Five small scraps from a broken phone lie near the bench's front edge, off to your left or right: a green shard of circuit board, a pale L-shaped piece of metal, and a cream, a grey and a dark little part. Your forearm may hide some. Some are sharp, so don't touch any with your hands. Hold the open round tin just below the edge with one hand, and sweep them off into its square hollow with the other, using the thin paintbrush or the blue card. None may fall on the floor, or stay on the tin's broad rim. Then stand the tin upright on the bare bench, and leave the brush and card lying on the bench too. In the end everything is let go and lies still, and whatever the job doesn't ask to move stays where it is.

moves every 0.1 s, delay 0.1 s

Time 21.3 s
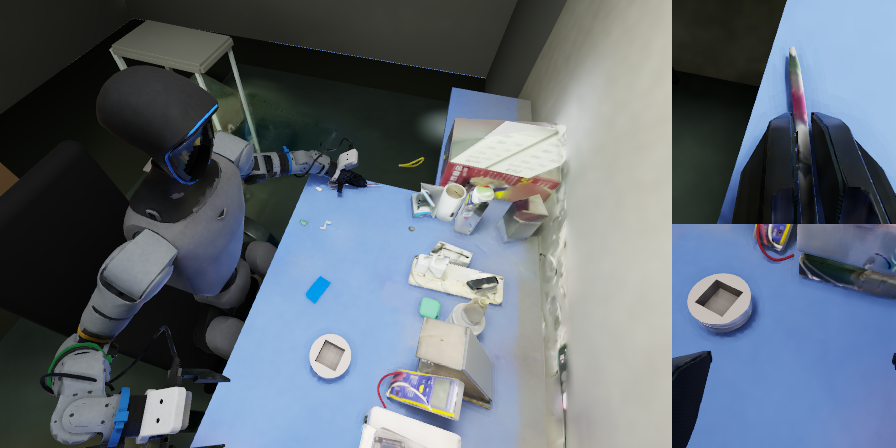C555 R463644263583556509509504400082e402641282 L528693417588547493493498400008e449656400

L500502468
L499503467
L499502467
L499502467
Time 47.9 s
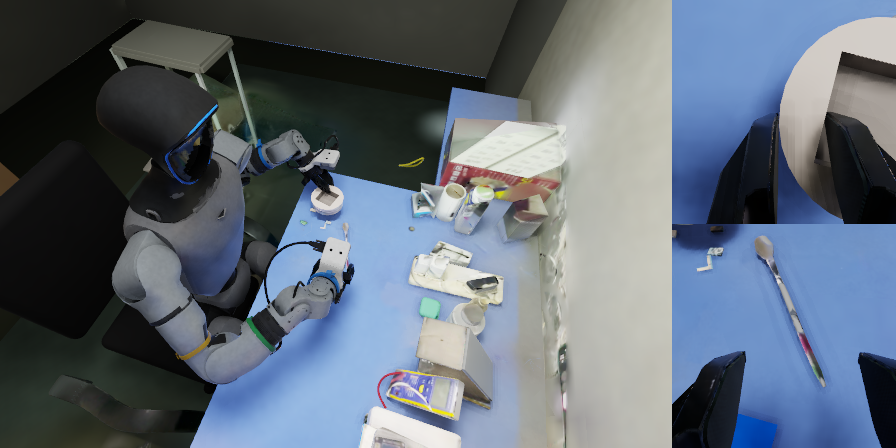C555 R507673344524559577595503469051e459644283 L501681405558580482471499404020e439656398

R507496510501495497500 L493503517501495502490
R507495509501496497500 L493502515501496502490
R507494509500496497500 L493502515501496502490
R506494509500496498500 L492502513501496502490
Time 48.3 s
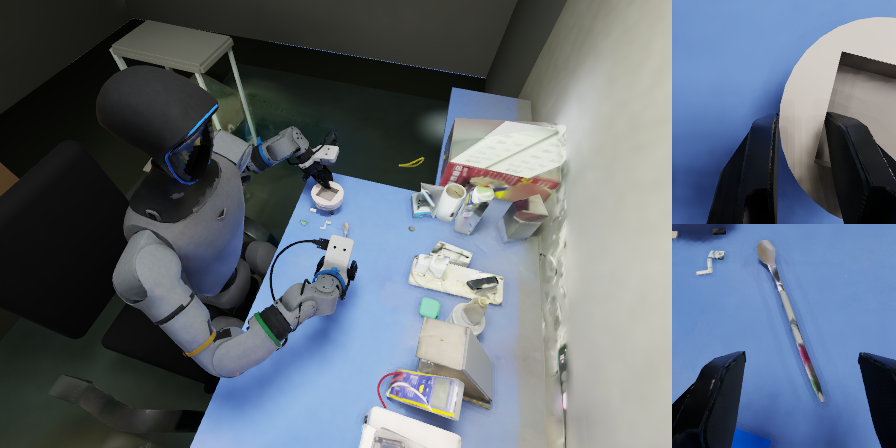C555 R508674346521558578596503472051e462644285 L501681409558580484475499403020e439656398

R505494509500497498500 L493501513501496502490
R505494508501497497500 L493501511501497502490e494493507
R505494507501497497495 L493502511501497503490e494493507
R505493507501497497495 L493502510501497503490
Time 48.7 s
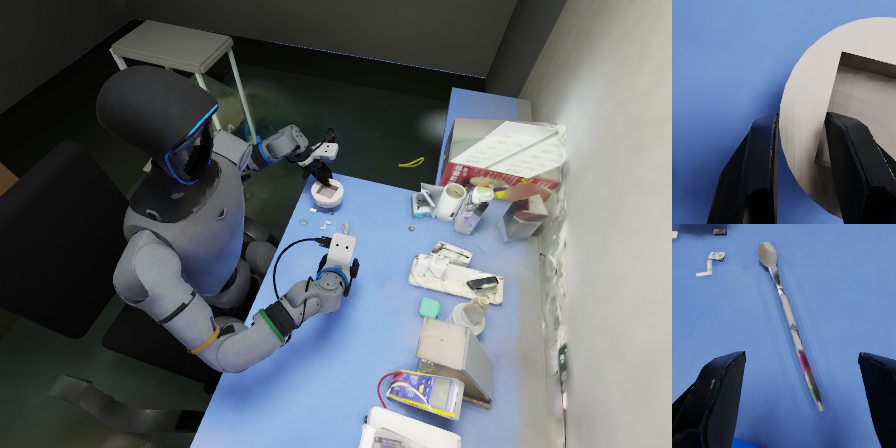C555 R509675347519559579597503474049e463643286 L500681411559580485478499403020e439656399

R504493507500497497500 L494502510501497502490
R504493507500497497500 L494501511501497502490
R504493507501497497500 L494501511501497502490
R504493508501497497500 L493501511501497502490
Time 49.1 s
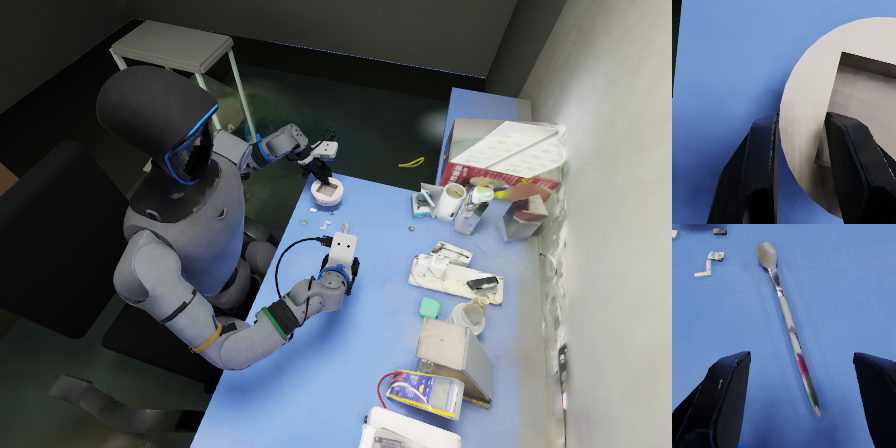C555 R510675348518559579597503476046e464643287 L500681412558580487480498402020e439655400

R505493507501497497500 L493501510501497502490
R505492507500497497500 L494500510501498502490
R505492507501497497500 L494501510501498502490
R504493508501497497500 L494501510501497502490
